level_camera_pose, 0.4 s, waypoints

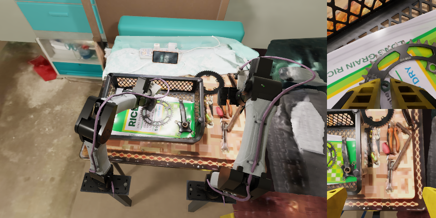R 277 618 426, 5 87 48, 100 -2 -8, 94. L -57 878 587, 32 82 47, 82 1 -57, 11. Camera 922, 0 85 53, 100 -1 0
R569654357505587548600498492094 L486720397532582547582501443011

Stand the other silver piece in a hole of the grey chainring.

L487719397532582548583501444007
